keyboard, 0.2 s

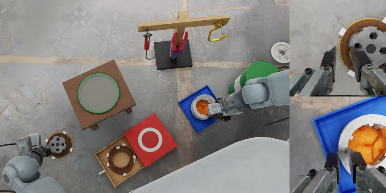R 269 1152 203, -32 94 -8, -25 0 97, 14. L -406 1153 77, -11 94 32, 98 5 21, 22. Camera 1200, 0 97 24, 100 0 0

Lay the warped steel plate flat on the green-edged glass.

R> r26 s1 x14 L> r18 w1 i1 l1 z2
